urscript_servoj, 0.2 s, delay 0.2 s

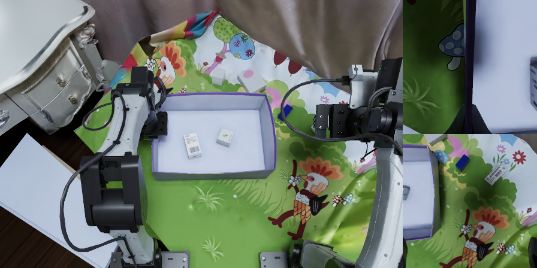R joints -14 76 98 -84 -7 -10, 269 -239 329, 49 0 -87, -2 -100 -1, 98. L joints 0 104 79 -61 2 0, 348 190 100, 7 -4 -100, 1 -100 4, 3. Camera -33 51 928, 42 0 -91, -1 -100 -1
servoj([-0.2390, 1.3195, 1.7131, -1.4687, -0.1194, -0.1815]) # right
rq_move(0) # right
servoj([0.0067, 1.8076, 1.3760, -1.0617, 0.0405, -0.0076]) # left
rq_move(247) # left

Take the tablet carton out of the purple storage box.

servoj([-0.0089, 1.8348, 1.3396, -1.0861, 0.0810, -0.0139]) # left
rq_move(126) # left
